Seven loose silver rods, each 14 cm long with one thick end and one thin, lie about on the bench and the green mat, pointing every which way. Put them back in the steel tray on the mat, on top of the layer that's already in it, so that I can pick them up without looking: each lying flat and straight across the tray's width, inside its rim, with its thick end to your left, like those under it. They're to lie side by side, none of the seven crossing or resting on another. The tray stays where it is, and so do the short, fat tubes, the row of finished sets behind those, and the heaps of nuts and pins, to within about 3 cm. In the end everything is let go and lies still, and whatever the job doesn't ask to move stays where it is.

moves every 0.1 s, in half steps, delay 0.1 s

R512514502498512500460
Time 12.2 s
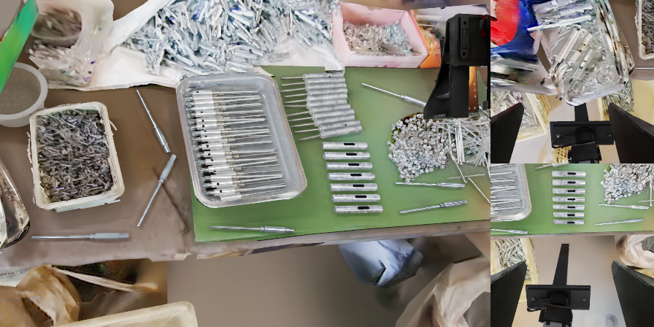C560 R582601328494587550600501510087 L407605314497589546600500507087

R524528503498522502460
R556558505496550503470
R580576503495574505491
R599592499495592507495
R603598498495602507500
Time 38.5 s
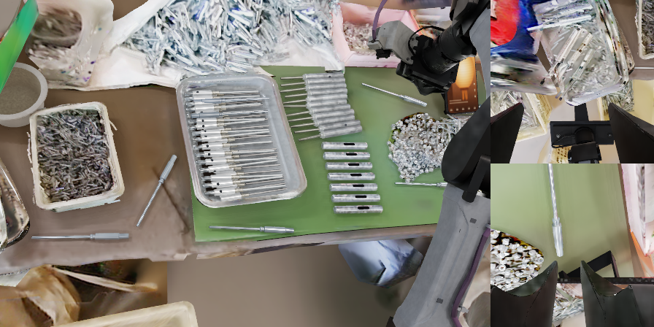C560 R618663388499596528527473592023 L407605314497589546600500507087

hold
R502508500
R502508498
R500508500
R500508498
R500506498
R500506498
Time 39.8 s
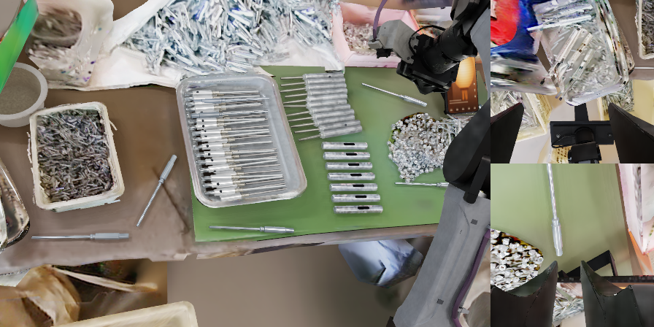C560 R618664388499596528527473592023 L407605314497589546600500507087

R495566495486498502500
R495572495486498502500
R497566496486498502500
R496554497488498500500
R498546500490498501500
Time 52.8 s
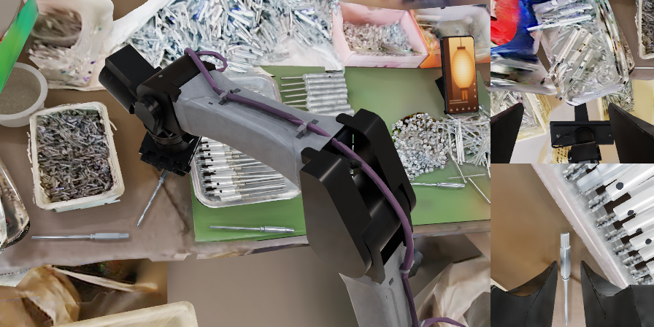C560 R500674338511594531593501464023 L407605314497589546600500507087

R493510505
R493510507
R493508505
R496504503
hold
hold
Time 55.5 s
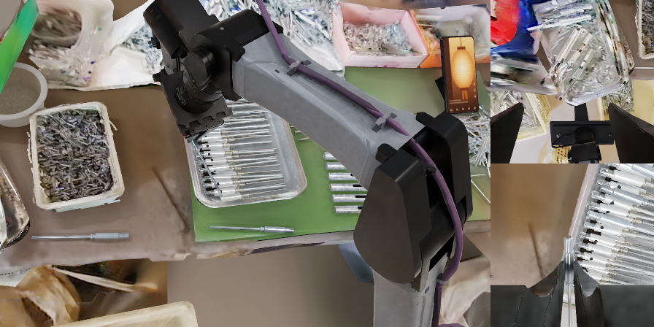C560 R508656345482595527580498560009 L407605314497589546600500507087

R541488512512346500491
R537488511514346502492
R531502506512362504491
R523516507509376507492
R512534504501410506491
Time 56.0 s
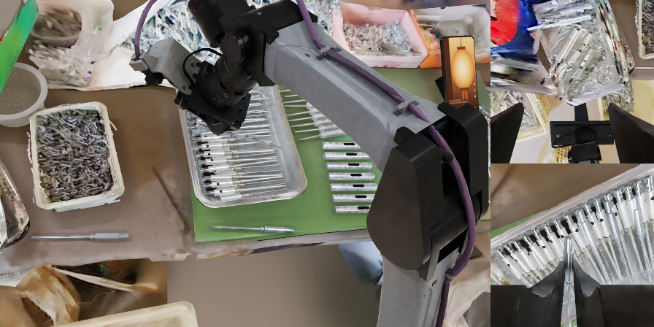C560 R516657349470595509509494599009 L407605314497589546600500507087

R506554499494438503491
R499556496490464503491
R499542496489480505491
R499524496491490505491
R498514498493494507491
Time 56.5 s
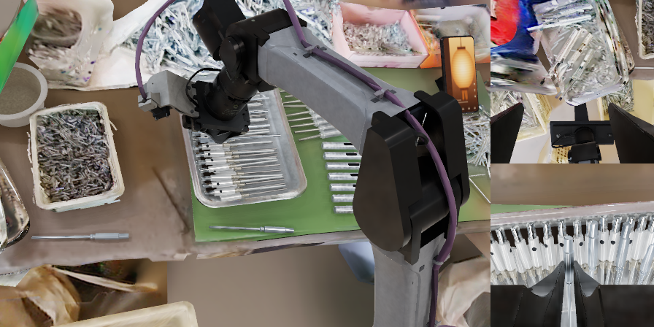C560 R517667349471596497485499599009 L407605314497589546600500507087

R500508498493496507491
R498504500495496507491
R498500500495496507491
R500500500495496507491
R500500500497496508491
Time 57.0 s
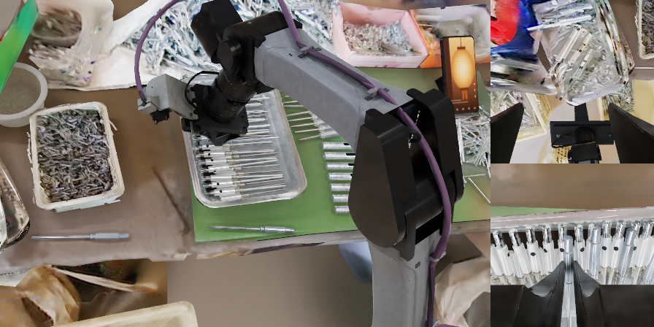C560 R517668349472596496484500599009 L407605314497589546600500507087

R500500500497498508491
R502500498495498507491
R503500496495498505491
hold
R496500497
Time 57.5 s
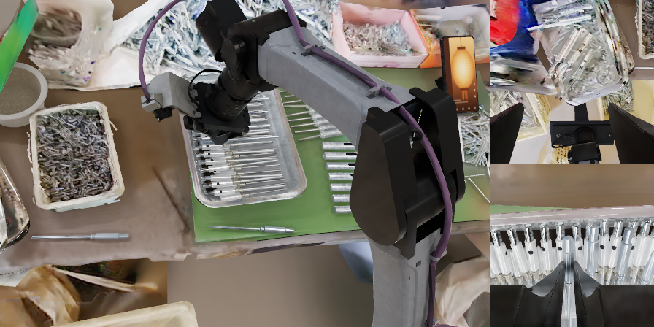C560 R517668349469595495484500599009 L407605314497589546600500507087

hold
hold
hold
hold
R500500498500500500515
R500500500500500500515
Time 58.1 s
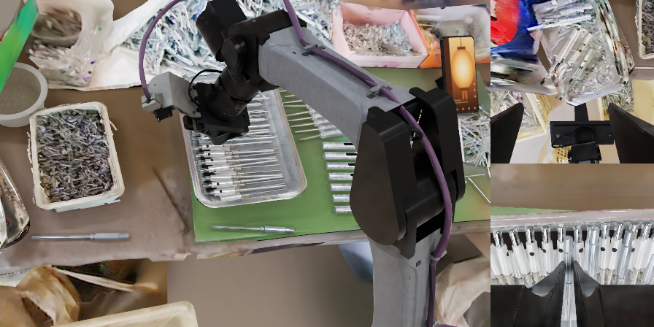C560 R516668349468595494483501599010 L407605314497589546600500507087

R500500500500500500513
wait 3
R500484500504500501500
R500468500508500503500
R493436491511502506500
R486404484517502510500
R457394456517506510505
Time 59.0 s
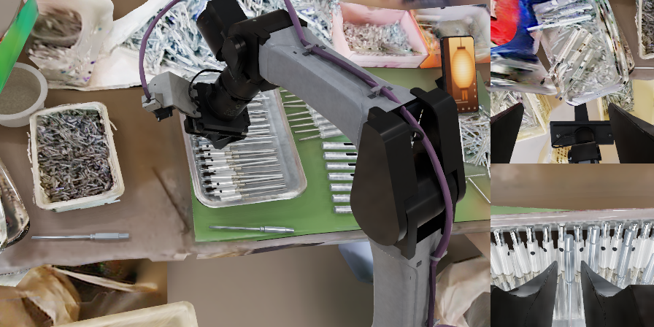C560 R517665349467594495483499599023 L407605314497589546600500507087

R427402426515508508505
R400438390504510501507
R394470375499516496500
R395486377497522496506
R397490381499526496500
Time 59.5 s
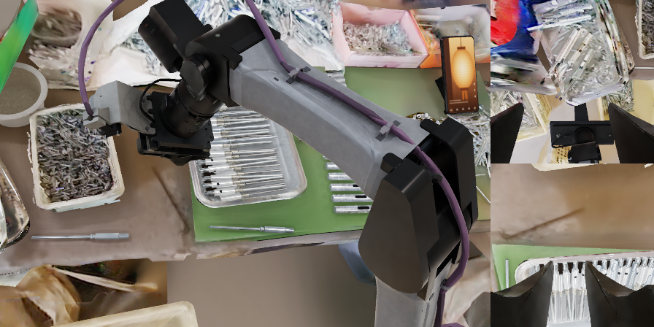C560 R495655329465594497482496598033 L407605314497589546600500507087

R402496390501526496500
R402506400503528496500
R422530435502526498500
R446556463503524496500
R477568489501520492500
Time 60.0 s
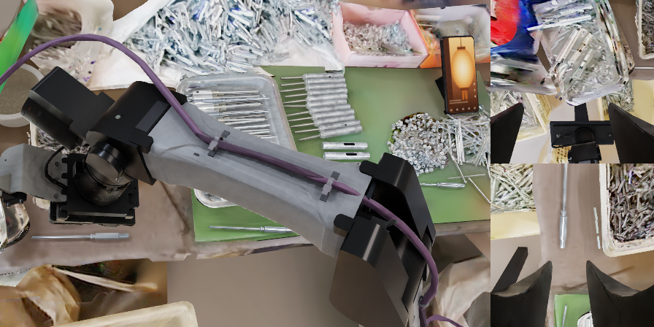C560 R476659308466594498488498599035 L407605314497589546600500507087

R498576500500514488500
R508572499498510486500
R508564497498506486500
R506548499500506488500
R504536501503506490500
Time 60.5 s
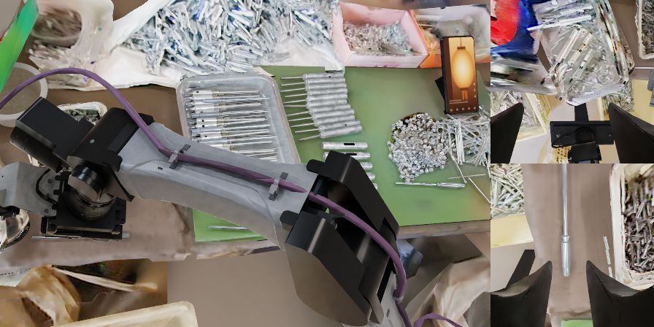C560 R476671308472596496493502600035 L407605314497589546600500507087

R502524502505504495500
R500516502504504497500
R500514500504504497500
R502514500503504494500
R500512500504504497500
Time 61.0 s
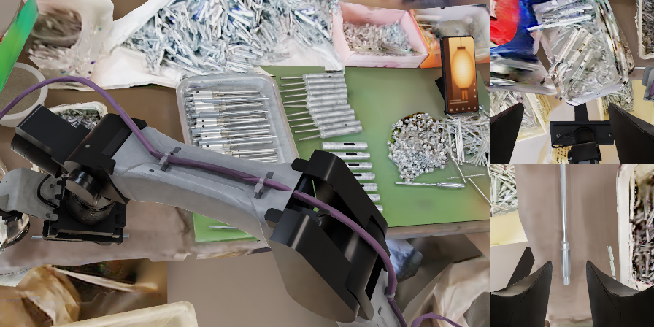C560 R476674308474597496494503600035 L407605314497589546600500507087

R500508500504504497500
R500504502504504499500
R498502502504504499500
R500502502504504499500
R498502500
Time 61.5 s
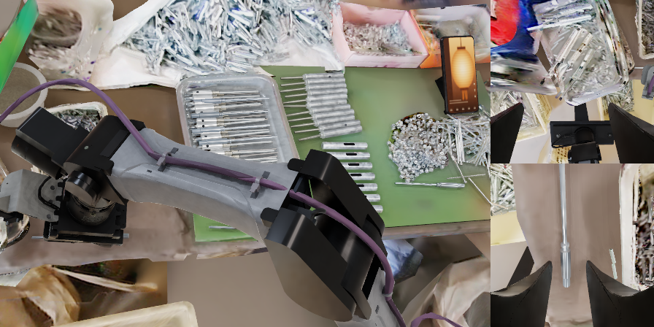C560 R476675308475597496495503600035 L407605314497589546600500507087

R498502500
hold
hold
hold
hold
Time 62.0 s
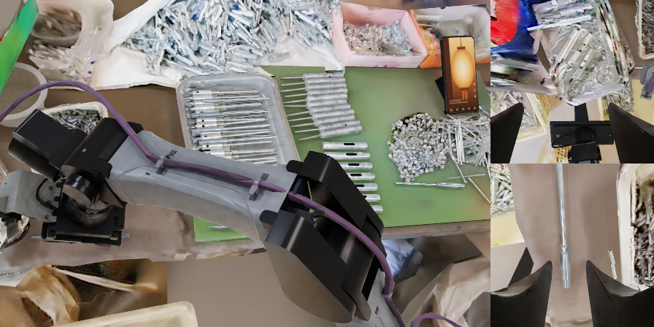C560 R476675308475597498496501600035 L407605314497589546600500507087

hold
hold
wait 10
R501502494500498500489
R501502490500498500489
R501500492500498500469
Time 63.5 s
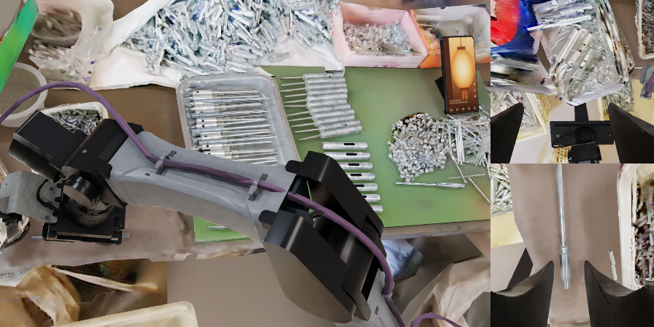C560 R476675309475597499496500600025 L407605314497589546600500507087

R502498488498498500475
R504498486498498500490
R504498486496498499492
R504500486496498499491
R504498486496498499491
R504484486498498502491
R504468486499498506491
R504428486503498510492
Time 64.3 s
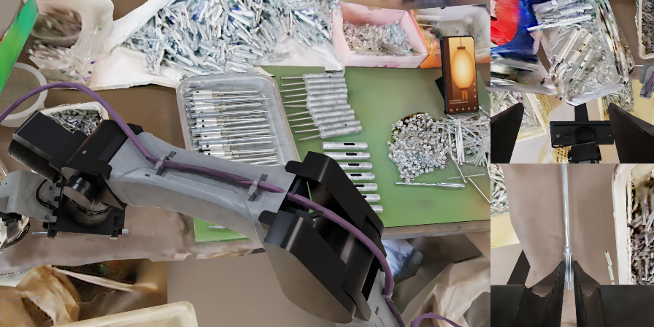C560 R476675309475597500496499600009 L407605314497589546600500507087

R502390488506500517491
R504364501506516519491
R508352513506534519491
R524378535504572515491
R533404557504602513491
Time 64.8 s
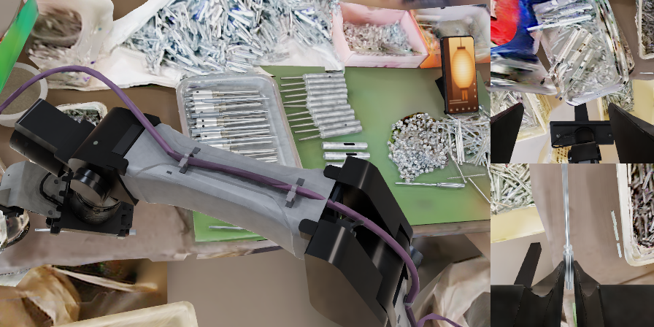C560 R479662306474597501506501600009 L407605314497589546600500507087

R551424569503628510491
R562432577503642508491
R567434575503648510491
R567438572505650511491
R567444572504652513491
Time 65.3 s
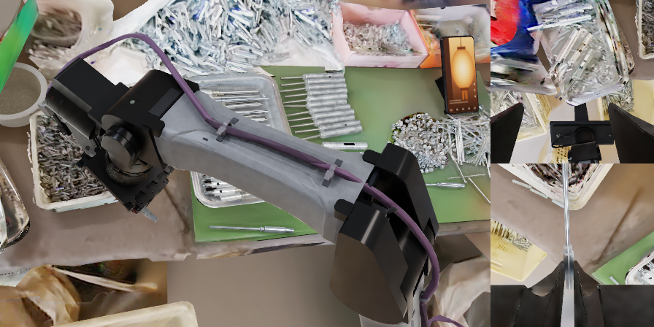C560 R491659317486598516577500564009 L407605314497589546600500507087

R567446572506652515491
R565452573510652515491
R565454573512652516491
R565460573514652516491
R567464574514652516491
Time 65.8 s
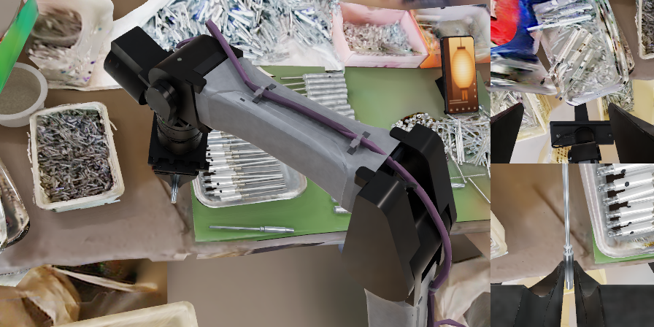C560 R504659328505598520597500477009 L407605314497589546600500507087

R569468574516652514491
R571472572517652512491
R564482567517638508491
R558494564516626504491
R542514550510592499491
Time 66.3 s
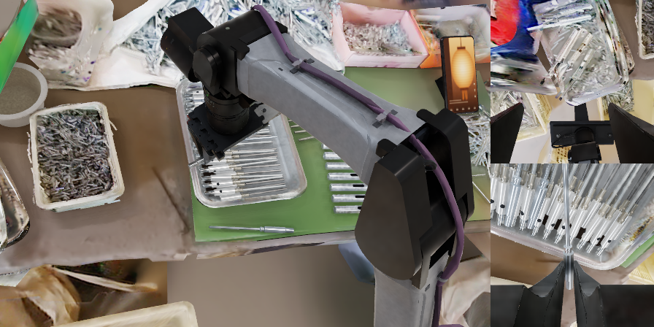C560 R517659338517598513544504410009 L407605314497589546600500507087

R529534540505564495491
R516534530501538492491
R511524526501522492491
R509508525503512494491
R509498523504508497491
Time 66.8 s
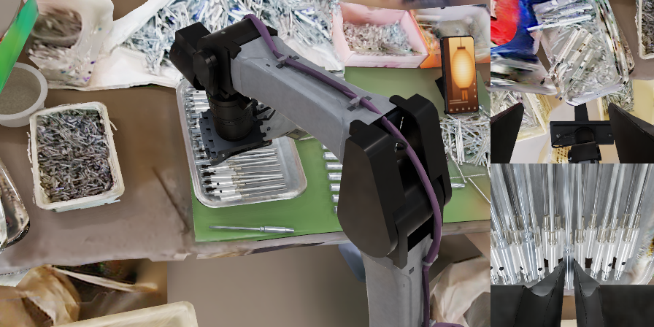C560 R519669341524597504520499402009 L407605314497589546600500507087

R509496521506506497491
R510498519504506497491
R510496519504506497491
R510498519504504497491
R510498519504504499491
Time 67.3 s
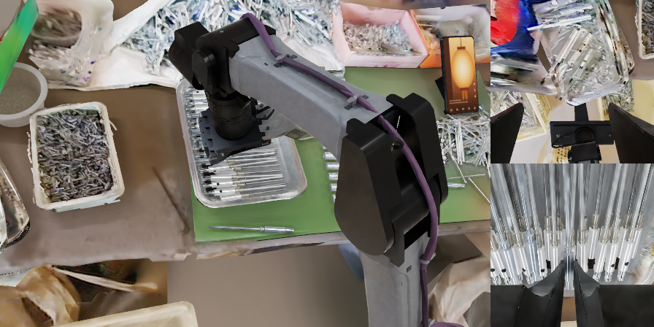C560 R519669341524597504519499402009 L407605314497589546600500507087

R510498517504504499491
R510496515504504499492
R508496513
R507498509
R503496506
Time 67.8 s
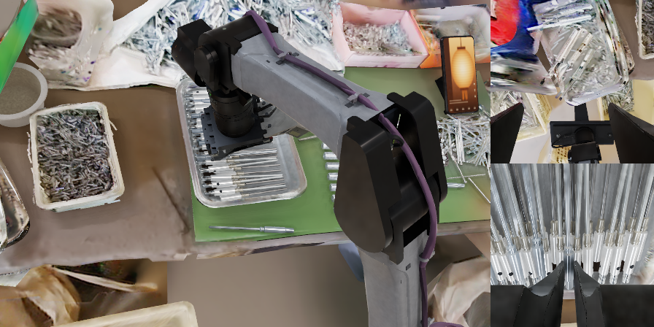C560 R520669343525597504517500402009 L407605314497589546600500507087

R502496502
R502498502
hold
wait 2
R502498500500500498515
R502498500500500498515
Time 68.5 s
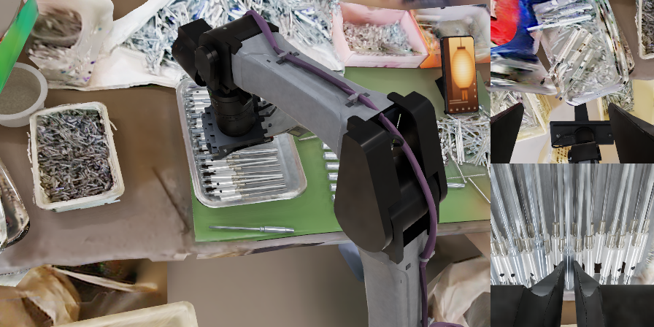C560 R520669343526597505517500402010 L407605314497589546600500507087

R500498502500500500513
R496498497
R496498497
R496498497
R496484497501500504500
R496470497505500507500
R504438497511500510500
R513406496516500514500
R553398495517502512500
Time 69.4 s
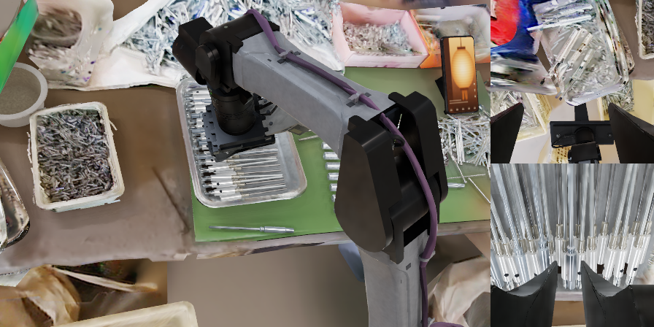C560 R521665344524597508517504401023 L407605314497589546600500507087

R592410488513502508500
R633448484506502503500
R652474482502500498500
R658484481501496496500
R658482479501494494500
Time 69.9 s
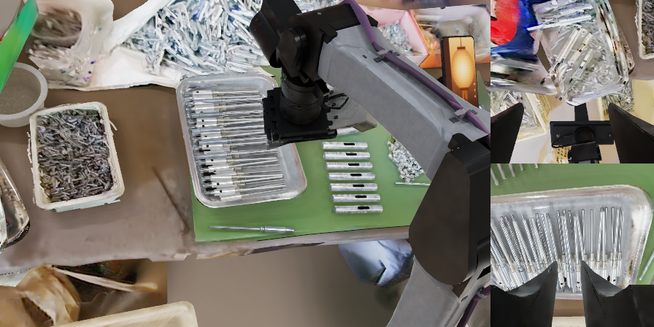C560 R547655344522597511507509401023 L407605314497589546600500507087

R656480479501492494500
R656482479501490492500
R655488476501490492500
R655492476501488492500
R653494474499488492500
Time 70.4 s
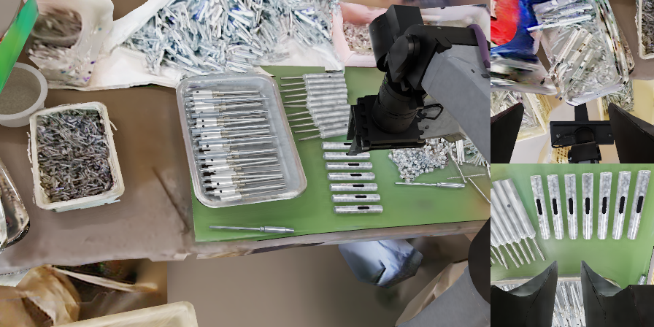C560 R581654344525596511501511401023 L407605314497589546600500507087

R651494474497488492500
R647496473497488494500
R644496477499488494500
R638504482499486496500
R628510491498486498500
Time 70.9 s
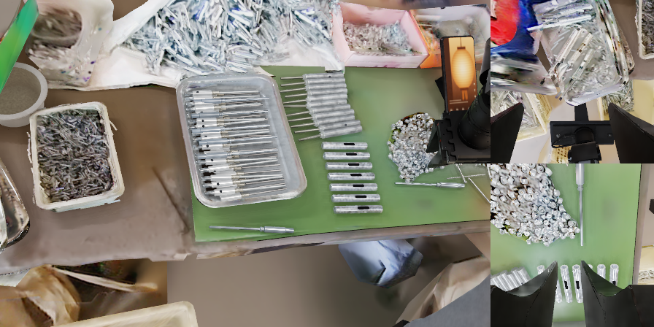C560 R616654340531595509497511401023 L407605314497589546600500507087

R589528498498484500500
R556540503500484502500
R520540505500486502500
R496540501499488504500
R484530496499490506500
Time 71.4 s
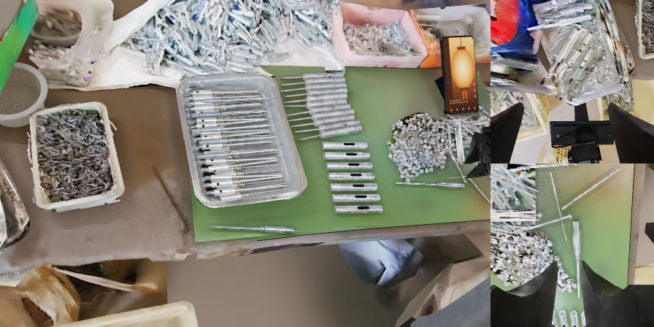C560 R631660341533594511499512401023 L407605314497589546600500507087

R481524491497490508500
R483516492497492506500
R485514492497492506500
R485514494499494506500
R485514494499494506500
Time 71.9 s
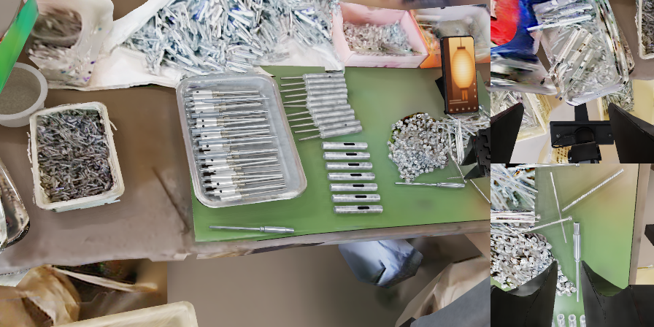C560 R630662341532594511501511401023 L407605314497589546600500507087

R487510494499494506500
R492504497
R496498499
hold
hold
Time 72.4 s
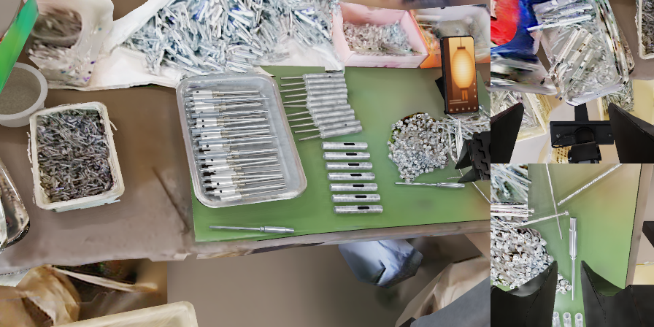C560 R629663340529595511503510401023 L407605314497589546600500507087

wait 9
R496516501496502501500
R492534501492502503500
R492548501487502506500
R492560499485502508500
R494558499485502506500
R496544501489502505500
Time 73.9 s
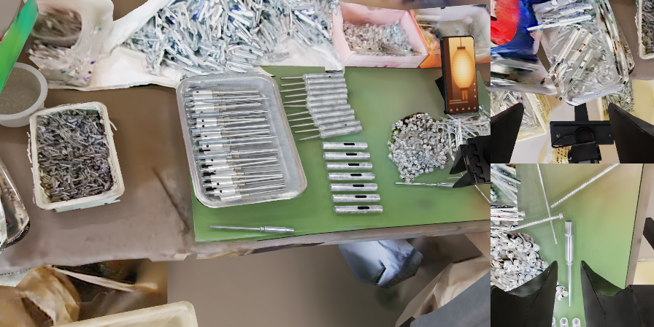C560 R628669339526596506503505400023 L407605314497589546600500507087

R497534506492502503500
R499530506492502503500
R499526508494502501500
R501522510
R501514510
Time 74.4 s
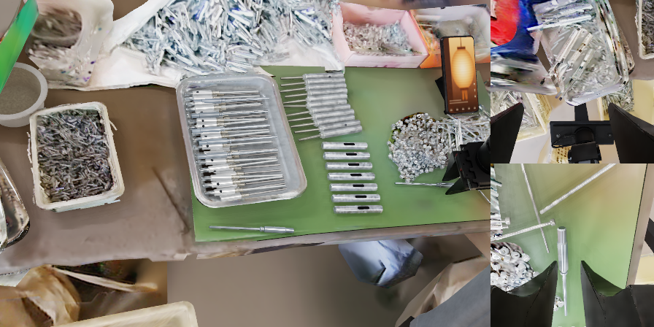C560 R628673338524597502503502400023 L407605314497589546600500507087

R501514510
R501514508
R501514508
R501514508
R501510508
R503502510
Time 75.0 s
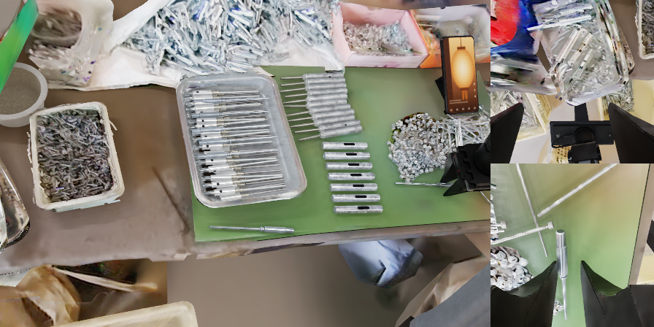C560 R628674338524597501502501400023 L407605314497589546600500507087

R501502508
R501502506
R500502502
hold
hold
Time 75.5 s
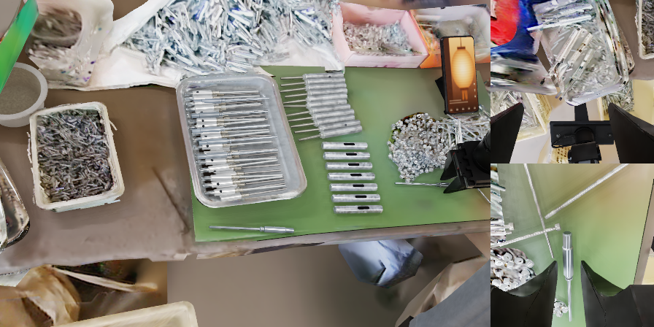C560 R628674340525597501502501400023 L407605314497589546600500507087

hold
R498502500498500502476
R498502500498500502476
R498502500500500502490
R496502497500500502492
R497502496500500502492
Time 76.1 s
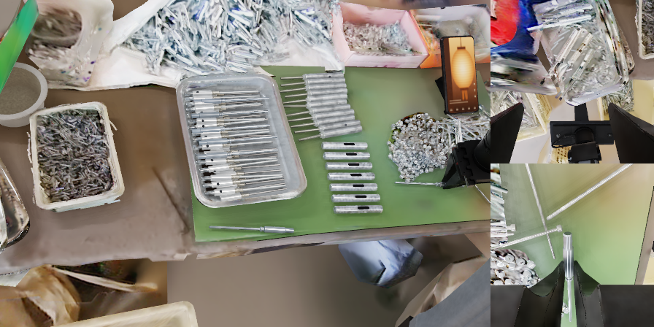C560 R628674340525597501502501400009 L407605314497589546600500507087

R497502496500500502492
R497486496502500500492
R496472497506500497492
R496434497513500494492
R497396496519498490492
R478374497519482490492
R460372501517464490492
R421408504509428493492
R392434506504398497492
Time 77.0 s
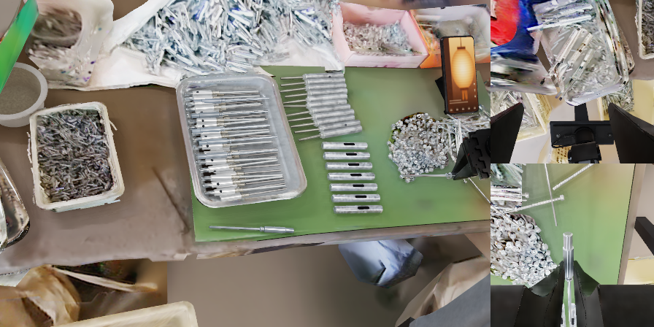C560 R623659340528595510515506401009 L407605314497589546600500507087

R367456498501376496492
R358470489497366496492
R356474487497360496492
R360474489499358494492
R360476487501358492492
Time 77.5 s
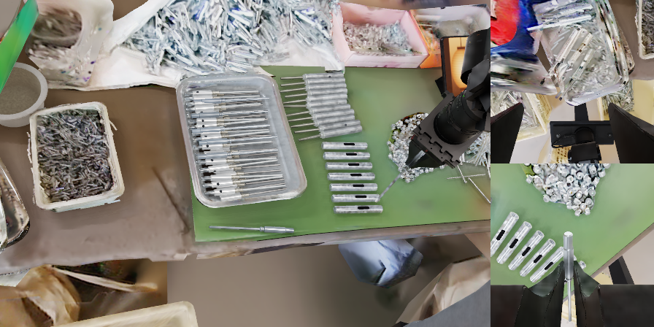C560 R594655340513596524582503443009 L407605314497589546600500507087

R360476487503358492492
R360480487505358493492
R362484488505358493492
R362488488507360495491
R364492490509360495492
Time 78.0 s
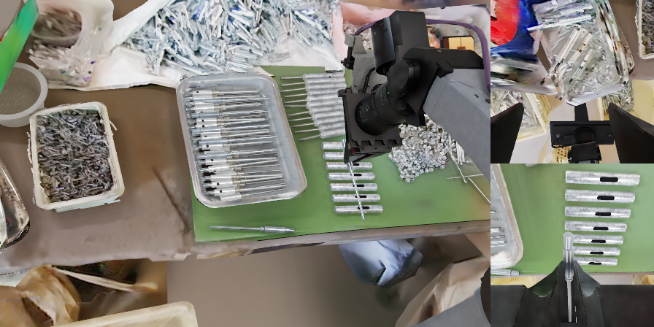C560 R564654339494596526595498530009 L407605314497589546600500507087

R364494494508360497491
R359496499510358497491
R356494503512358500492
R357492501512358502491
R373500501510370503492
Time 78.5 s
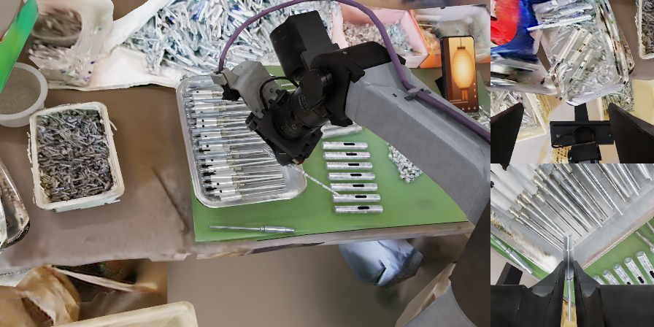C560 R536657337479597514537494593009 L407605314497589546600500507087

R387508503505384505491
R423524502499418504492
R449534503496444503492
R473530502494468503492
R481522504494480503491
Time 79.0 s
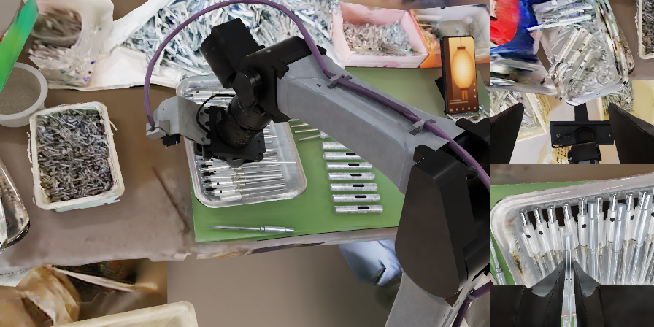C560 R523666337478598499489498599009 L407605314497589546600500507087

R484508502495488505492
R484502502497490506491
R486496500497492508491
R488498498497494506491
R488498496497494506491
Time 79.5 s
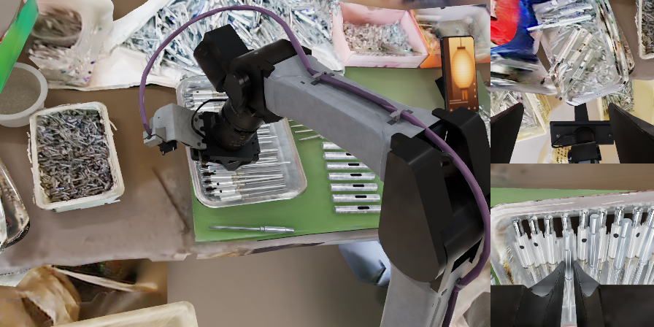C560 R522668337479598497486500599009 L407605314497589546600500507087

R488498496497494506491
R488498496497494506491
R488498496497494506491
R490498497497494506491
R490498497497494506491
R492496497497496504491
R494496497
R496496499
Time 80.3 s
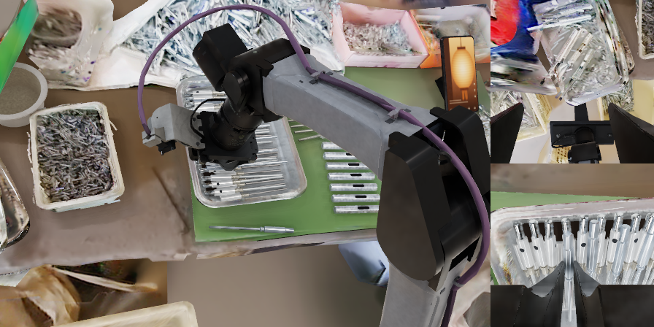C560 R521668337477597496484501599009 L407605314497589546600500507087

hold
hold
hold
hold
hold
